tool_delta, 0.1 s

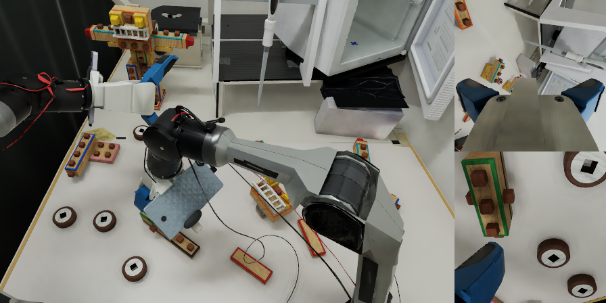R -137 611 396, -19 96 20, -63 4 -78, 53. L -95 459 561, 75 40 52, 9 -85 53, 47. Camera 705, 4 75 66, 100 -5 0

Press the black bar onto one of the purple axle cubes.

R501510511500501498501 L500500500500500500501
